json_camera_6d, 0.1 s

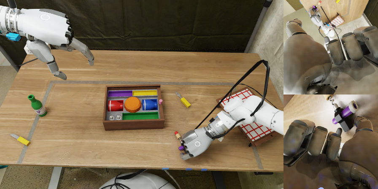R 199 246 900, -19 29 94, 93 -25 27, 36, tips -66 -142 228, -62 -189 229, -31 -147 129, -10 -149 125, 9 -156 118. L -176 -72 556, 26 58 77, 88 -47 6, 68, tips -60 126 220, -59 207 221, -20 149 122, 1 151 118, 20 157 110. Camera 889, 0 -59 -80
{"right": {"position": [0.199, 0.246, 0.900], "rotation": [-0.313, -0.923, 0.223, 0.931, -0.251, 0.266], "gripper": 0.036, "thumb": [-0.066, -0.142, 0.228], "index": [-0.062, -0.189, 0.229], "middle": [-0.031, -0.147, 0.129], "ring": [-0.010, -0.149, 0.125], "little": [0.009, -0.156, 0.118]}, "left": {"position": [-0.176, -0.072, 0.556], "rotation": [-0.396, -0.666, 0.632, 0.880, -0.471, 0.055], "gripper": 0.068, "thumb": [-0.060, 0.126, 0.220], "index": [-0.059, 0.207, 0.221], "middle": [-0.020, 0.149, 0.122], "ring": [0.001, 0.151, 0.118], "little": [0.020, 0.157, 0.110]}}

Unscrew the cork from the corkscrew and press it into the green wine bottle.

{"right": {"position": [0.198, 0.249, 0.903], "rotation": [-0.315, -0.922, 0.227, 0.930, -0.253, 0.266], "gripper": 0.032, "thumb": [-0.066, -0.142, 0.228], "index": [-0.062, -0.189, 0.229], "middle": [-0.031, -0.147, 0.130], "ring": [-0.010, -0.149, 0.125], "little": [0.009, -0.156, 0.117]}, "left": {"position": [-0.176, -0.072, 0.556], "rotation": [-0.396, -0.666, 0.632, 0.880, -0.471, 0.056], "gripper": 0.071, "thumb": [-0.060, 0.126, 0.220], "index": [-0.059, 0.207, 0.221], "middle": [-0.020, 0.150, 0.122], "ring": [0.001, 0.151, 0.118], "little": [0.020, 0.157, 0.110]}}
